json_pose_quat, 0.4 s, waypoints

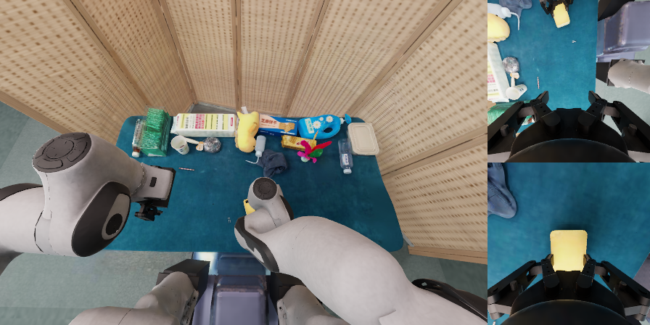R 373 -47 34, 0 1 -100, -94 -35 0, 57. L 329 260 309, -1 1 -100, -100 -1 1, 85. Camera 253 2 853, 37 3 -93, 9 -100 0
{"right": {"position": [0.373, -0.047, 0.034], "rotation": [0.003, -0.822, 0.569, 0.002], "gripper": 0.057}, "left": {"position": [0.329, 0.260, 0.309], "rotation": [0.000, 0.712, -0.702, -0.007], "gripper": 0.085}}

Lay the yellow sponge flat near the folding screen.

{"right": {"position": [0.375, -0.045, 0.023], "rotation": [0.003, -0.821, 0.572, -0.001], "gripper": 0.017}}
